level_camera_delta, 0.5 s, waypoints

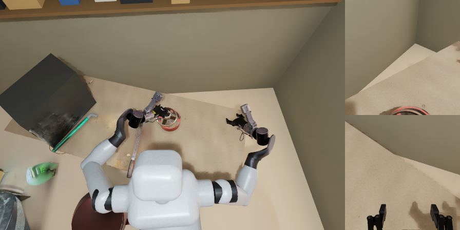R 371 1138 581, -36 58 74, 90 0 43, 71. L -53 1094 618, 59 58 56, 69 -1 -72, 11. Camera 1278, -1 88 47, 100 1 0

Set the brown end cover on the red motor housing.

L512505501502500498489
